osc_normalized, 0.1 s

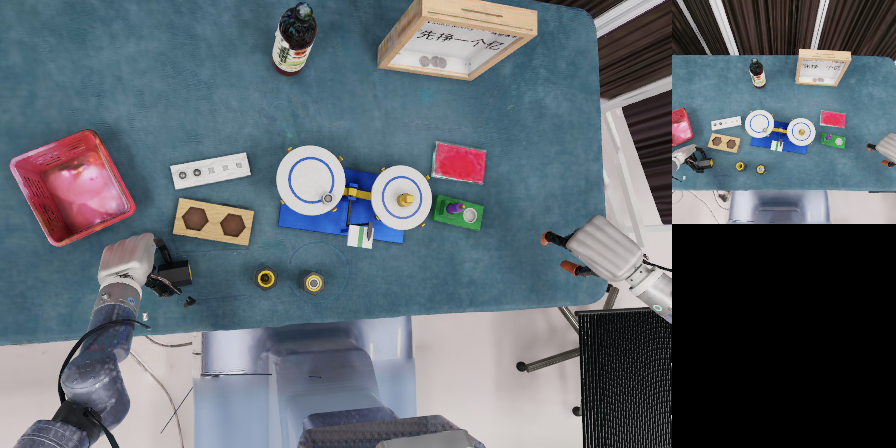R 324 -376 150, -18 18 -97, 72 70 0, 49, tips -15 90 130, -26 136 140, -29 76 89, -43 78 74, -58 79 61. L 304 328 26, -29 -63 -72, 86 15 -48, 50, tips 8 88 128, 26 130 145, 23 80 76, 40 82 68, 57 81 60. Camera 350 246 894, 5 -25 -97, -3 -97 25

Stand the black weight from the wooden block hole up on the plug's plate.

[0.000, 0.000, 0.000, 0.000, 0.000, 0.000, -0.02, 0.000, 0.000, 0.000, 0.000, 0.000, 0.000, 0.000, 0.000, 0.000, 0.000, 0.000, 0.000, 0.000, 0.000, 0.000, 0.002, -0.006, 0.001, 0.094, 0.003, -0.044, -0.08, 0.000, 0.000, 0.000, 0.000, 0.000, 0.000, 0.000, 0.000, 0.000, 0.000, 0.000, 0.000, 0.000, 0.000, 0.000]
